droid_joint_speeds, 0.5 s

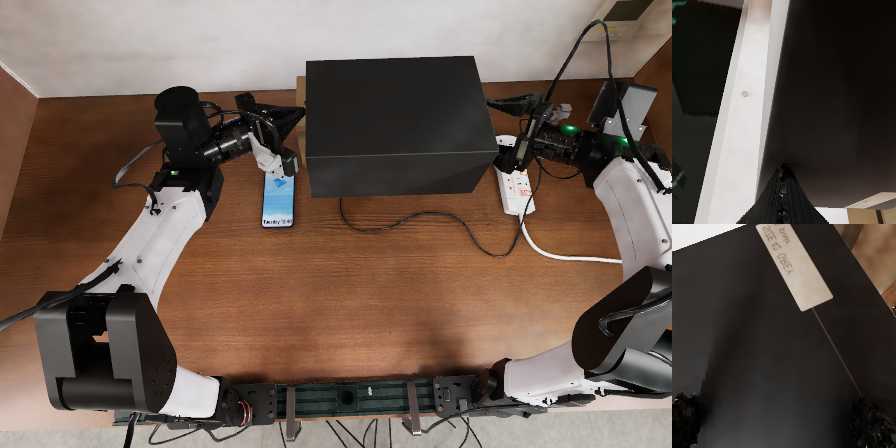R joints -19 100 80 -28 -64 68, 446 -245 258, 57 75 -33, -50 1 -86, 71. L joints -4 100 69 19 56 90, 458 79 296, 48 -87 -11, -21 1 -98, 0. Camera 67 24 793, 36 0 -93, -4 -100 -1

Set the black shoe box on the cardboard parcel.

[0.03, 0.25, 0.24, 0.11, 0.02, 0.15, 0.22, 0.03, 0.47, 0.40, 0.41, 0.14, 0.00, 1.00]
